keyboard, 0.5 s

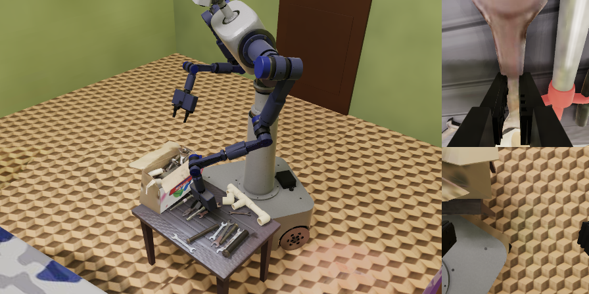R -233 1118 1925, -30 89 -34, -74 0 67, 82. L -65 1381 1463, 19 97 15, -63 0 78, 8. Base. Head 0 75. Camera 1408, 0 56 83, 100 0 0

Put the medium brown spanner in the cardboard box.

L> a2 r44 w3 x8
